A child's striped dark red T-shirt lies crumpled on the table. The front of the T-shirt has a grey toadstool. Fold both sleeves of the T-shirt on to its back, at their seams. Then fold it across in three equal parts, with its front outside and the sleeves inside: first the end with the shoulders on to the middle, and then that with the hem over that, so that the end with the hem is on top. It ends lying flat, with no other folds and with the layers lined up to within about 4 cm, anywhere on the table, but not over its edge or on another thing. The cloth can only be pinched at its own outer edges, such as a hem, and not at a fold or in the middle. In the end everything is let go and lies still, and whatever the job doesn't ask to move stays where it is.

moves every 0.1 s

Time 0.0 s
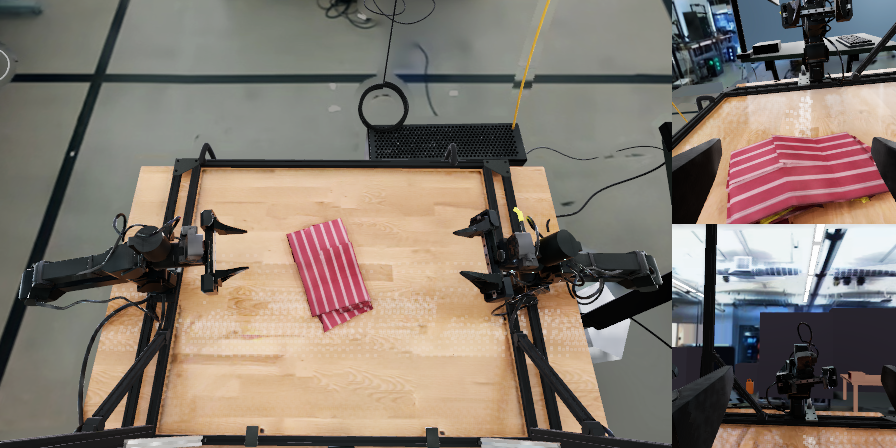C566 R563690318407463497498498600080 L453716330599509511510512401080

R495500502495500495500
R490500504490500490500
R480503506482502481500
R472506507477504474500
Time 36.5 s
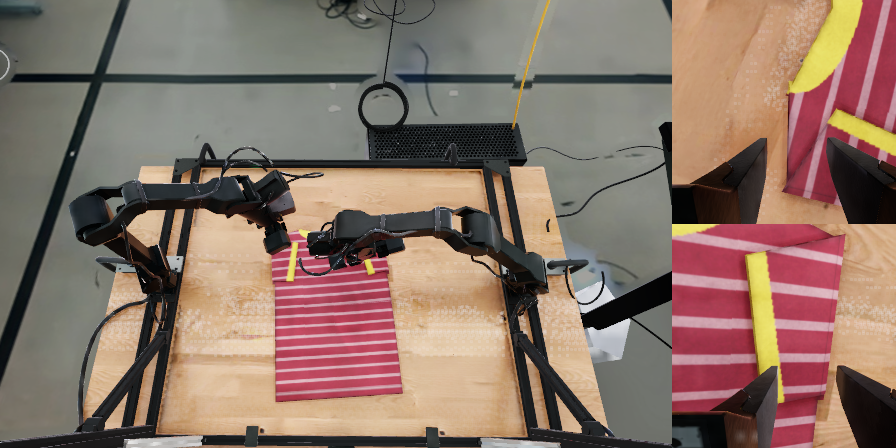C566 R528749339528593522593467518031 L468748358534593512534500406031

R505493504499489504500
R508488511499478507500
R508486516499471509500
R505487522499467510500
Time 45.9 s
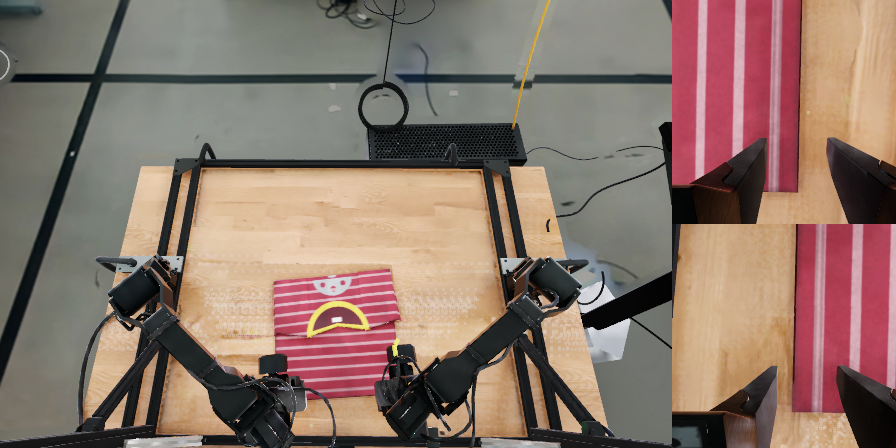C566 R533755257468595501492497600031 L476755252532595504509502400031

R493519499 L502520502
R497516499 L501516501
R498513499500501500500 L500513501
R500508500 L499508500500501500500
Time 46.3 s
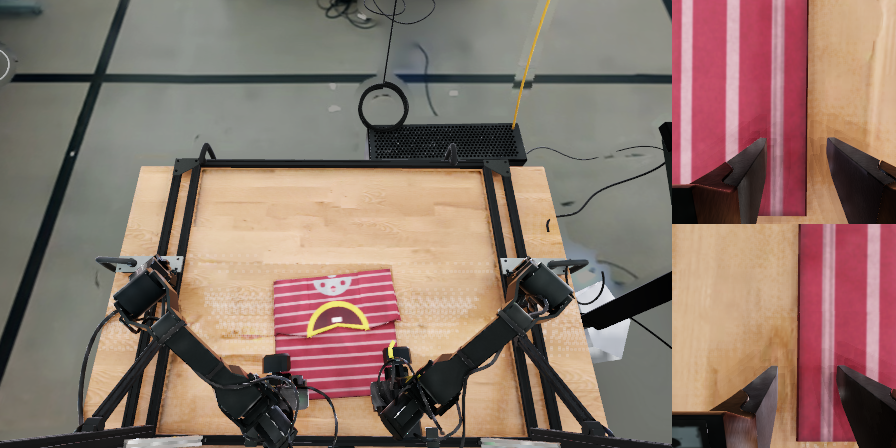C566 R532761256468595501493497600031 L477760253532595504508501400031

R499504500 L499505500
R500501500500500500468 L500502500500501500469
R500500500500500500468 L500501501500500500469
R500500500500500500481 L499501501500500501481
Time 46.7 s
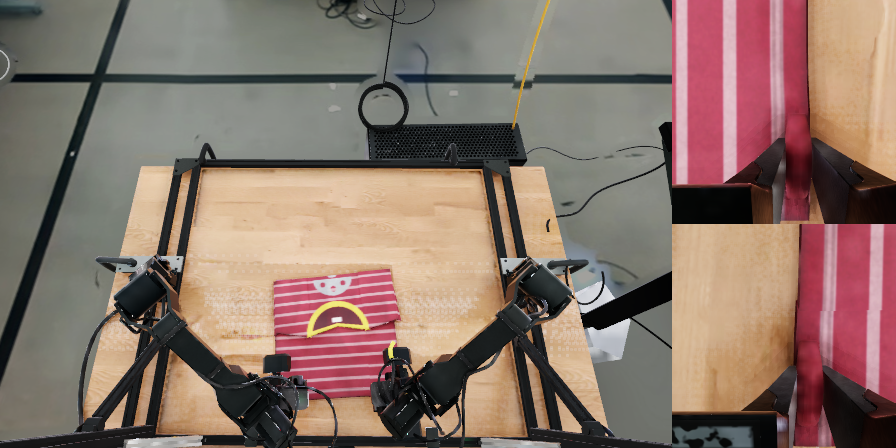C566 R532762256468595501493497600012 L477761253532595503507501400012

R499500500500500500489 L500501501501500501489
R500500500500500500489 L500500500500500500489
R499500500500501500489 L500500500500500500489
R500501500
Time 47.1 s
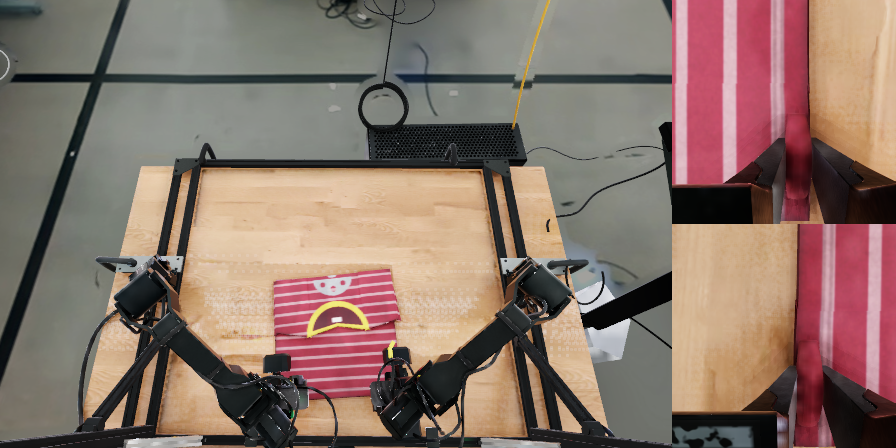C566 R532762256468595501494497600012 L477761253532595503507501400012

hold
hold
hold
R501490501 L500490501
R500480503 L500479502
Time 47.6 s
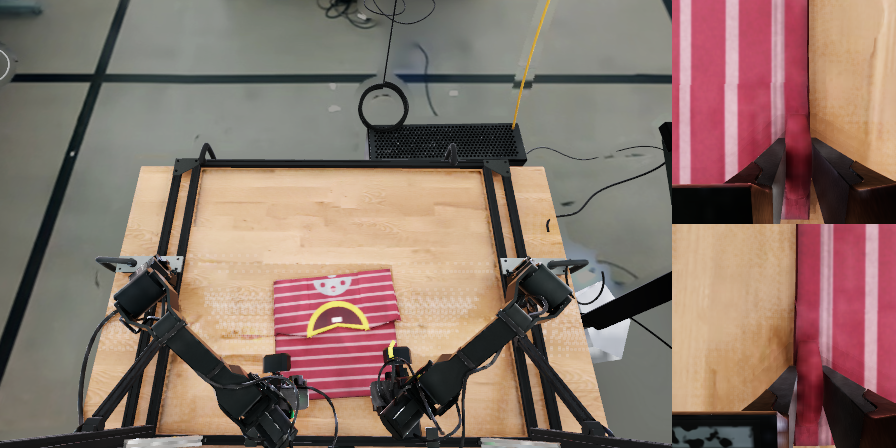C566 R532760256468595501494497600012 L477759253532595504507502400012

R499462507 L500462507
R498450512 L500450512
R498445520 L499446521
R498447527 L499448528
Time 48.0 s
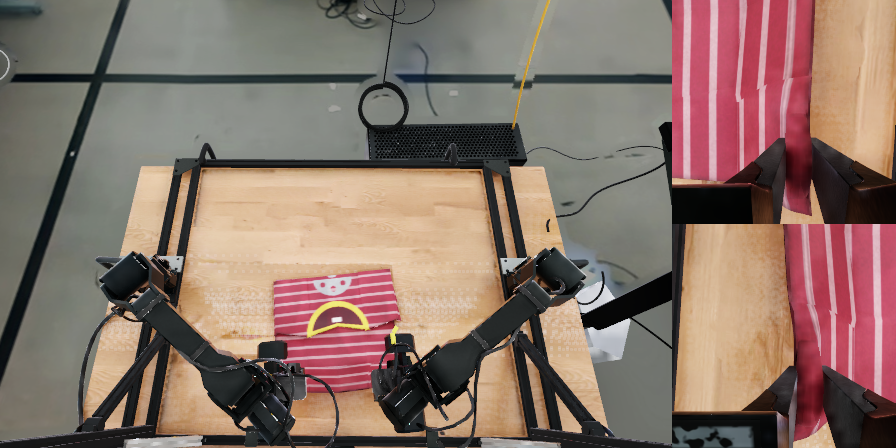C566 R531741262468595501494497600012 L477740259532595504507501400012

R498454535495500500490 L498454536496500499490
R498459540492500500490 L497459540492500499490
R498467546486500499490 L497468546486500499490
R497473550482500499490 L496474550482500499490
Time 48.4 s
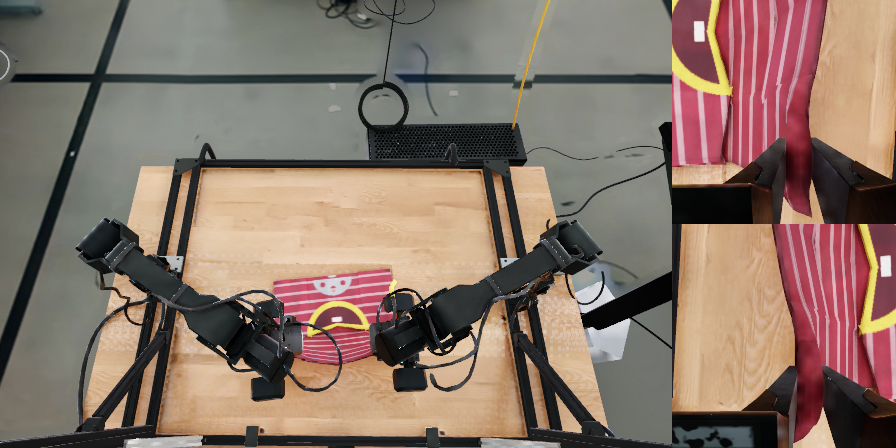C566 R529725279468594488495511599012 L476724276533594491508487401012

R497485554479500498490 L496484554480500499490
R497492554479499499490 L496491555479501498490
R497504554479499499490 L496504555479501498490
R497510554479499499490 L496512554479500499490
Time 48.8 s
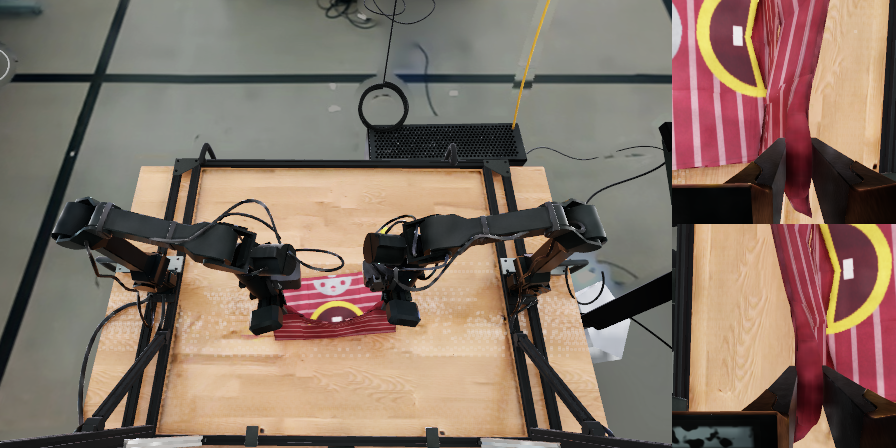C566 R528723301470587460497541591012 L475722299535587464508459409012

R498520548480500499490 L496520547480500499490
R498524542481500499490 L497523542481500499490
R498527532484500499490 L498527532484501499490
R498527527486500499490 L498527527486500499490
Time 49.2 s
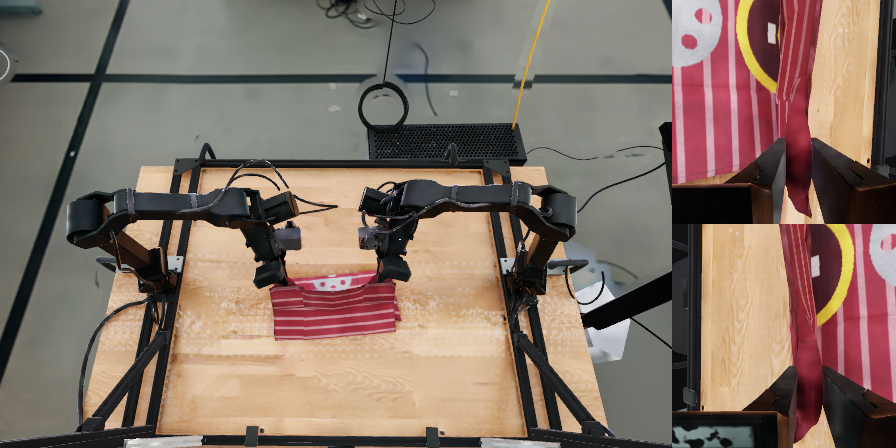C566 R528732316470576442498561580012 L474730314536576445508439421012

R499529521490499500490 L498530521490500499490
R499531519493500500490 L498531518493500499490
R499531514 L498531514
R499530511 L499530512
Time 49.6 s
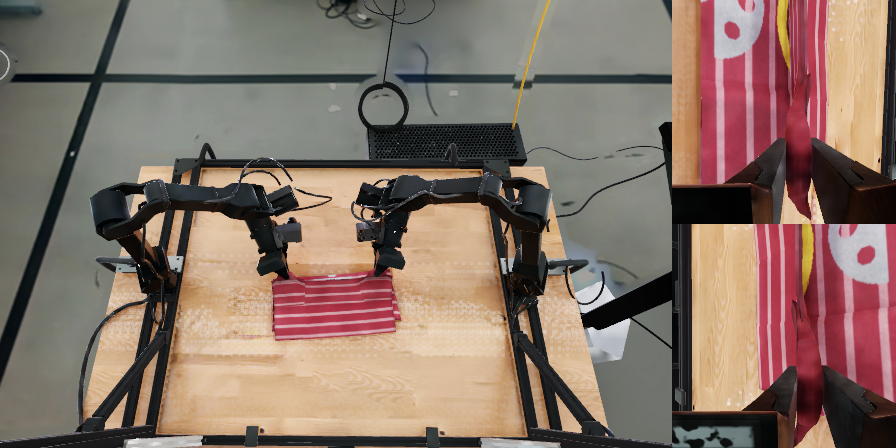C566 R528744323471569434499569572012 L473742321537569438507431428012

R500520506 L500520507
R500510503 L500510503
R500503501500500500521 L500503501500500500521
R500501500500500500521 L499502500500500500521
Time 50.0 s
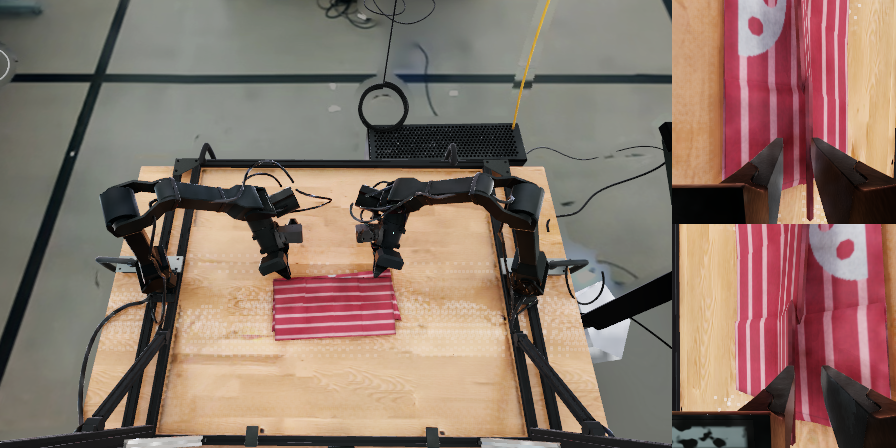C566 R528749324471569434498569572014 L473748323537569438507431428015

R500500500500500500517 L499501500500500500517
hold
hold
hold
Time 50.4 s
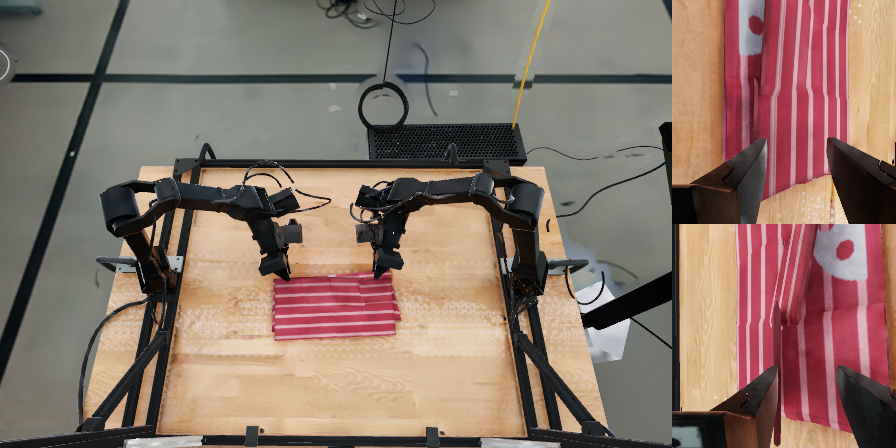C566 R528749324471569434498569572031 L473748323537569438507431428032

hold
R505492504505500500500 L495492503505500500500
R509483508510500501500 L490484506510500501500
R522472506519500501500 L478472503519500502500
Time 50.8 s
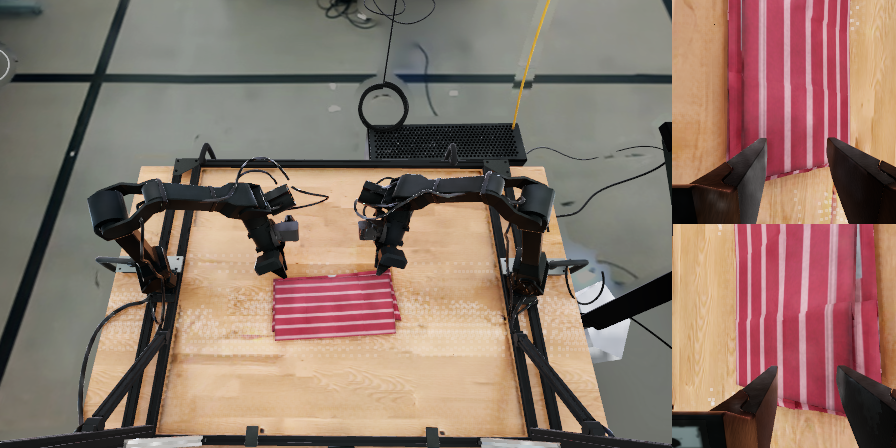C566 R530744326470575441497561579031 L470743324536575445507439421032

R533465502526500501500 L468464499526500502500
R541467494530500502500 L461467490530500502500
R544473487531500502500 L458473482531500502500
R538488485530500502500 L465487481530500502500
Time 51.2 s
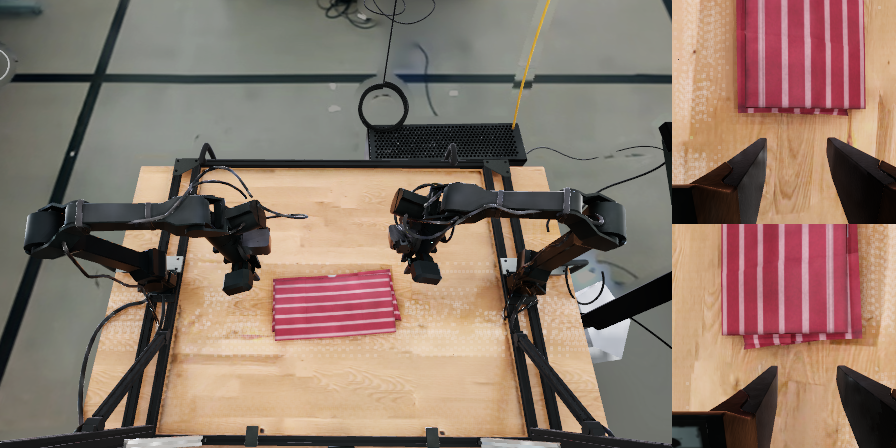C566 R546732323469592475495524597031 L455731319533592479507476403032

R530498487530500502500 L472498484530500502500
R517504492520500501500 L485504492520500501500
R507504497510500500500 L493504497511500500500
R501502501 L499502500503499500500
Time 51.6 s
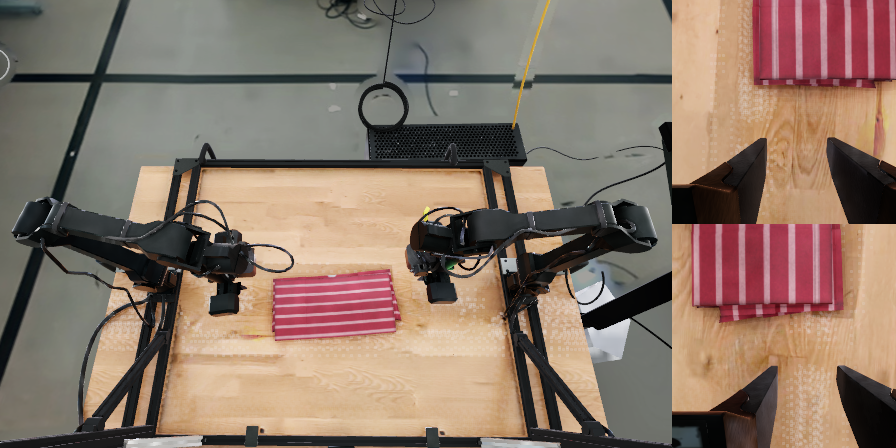C566 R552733321468595498493500600031 L449731315532595502506500400032

hold
hold
hold
hold
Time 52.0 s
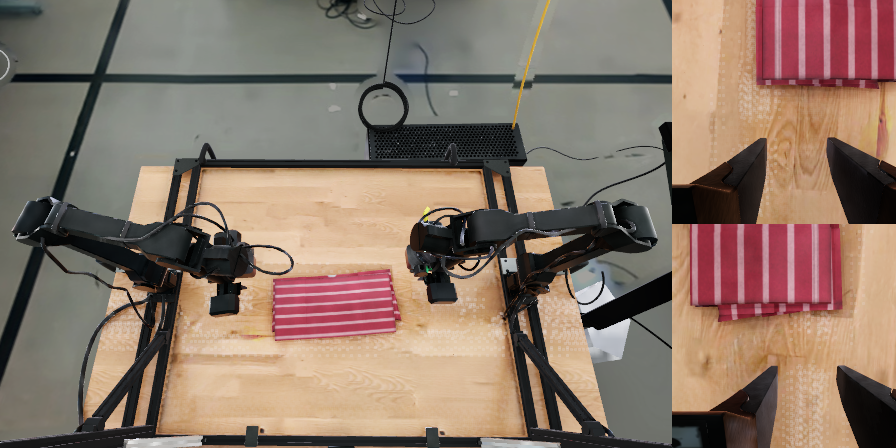C566 R552733321468595498494500600031 L450731316532595503507501400032

hold
hold
hold
hold
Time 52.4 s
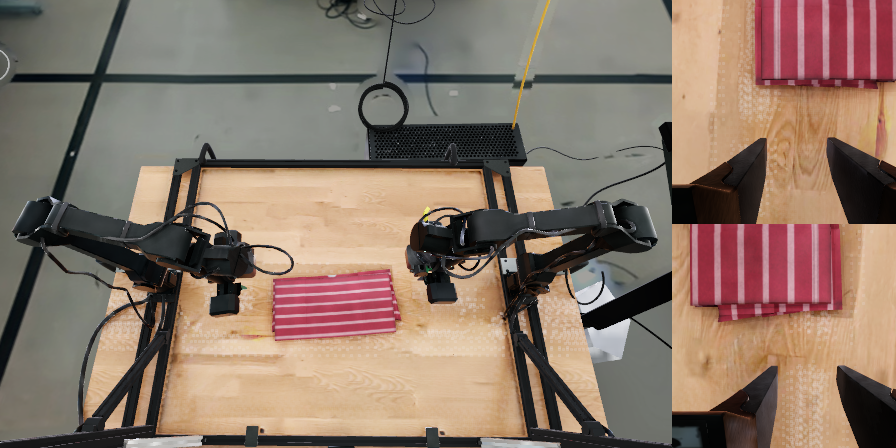C566 R552733321468595498494500600031 L450731316532595503507500400032

hold
hold
hold
hold
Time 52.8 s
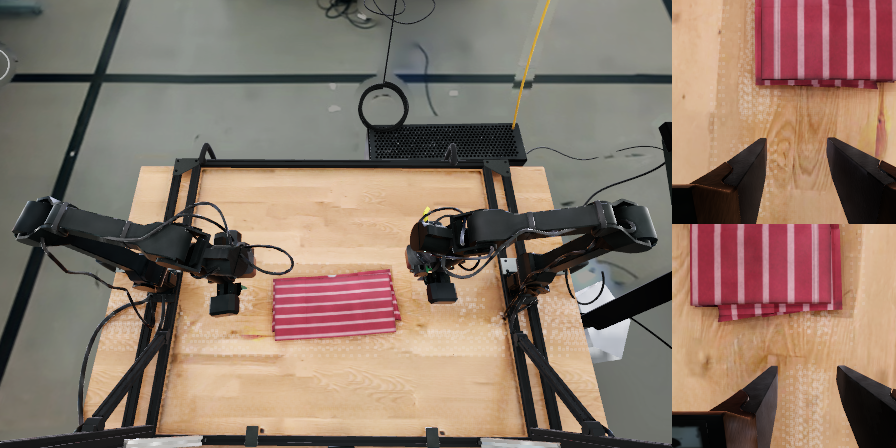C566 R552733321468595498494500600031 L450731316532595503507500400032

hold
hold
hold
hold
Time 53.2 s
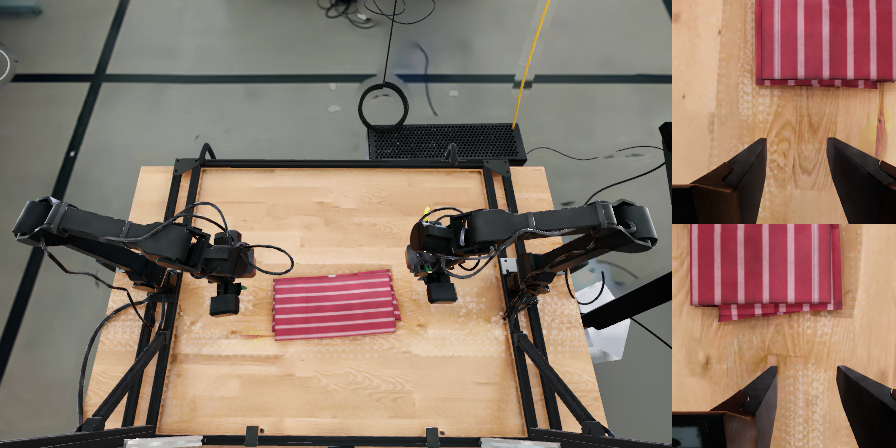C566 R552733321468595498494500600031 L450731316532595503507500400032

done
